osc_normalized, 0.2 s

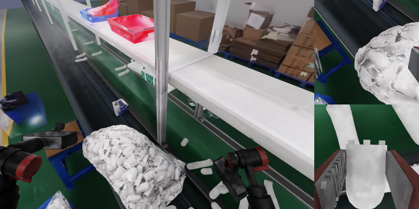R 369 -307 113, 10 -27 -96, -93 -37 0, 31. L 512 382 311, 76 0 -65, -1 -100 -1, 70. Base. Camera 104 -2 828, 75 1 -66, 0 -100 -1

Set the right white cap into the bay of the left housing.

[0.000, 0.000, 0.000, 0.000, 0.000, 0.000, 0.27, 0.000, 0.000, 0.000, 0.000, 0.000, 0.000, -1.00, 0.063, 0.008, 0.022]
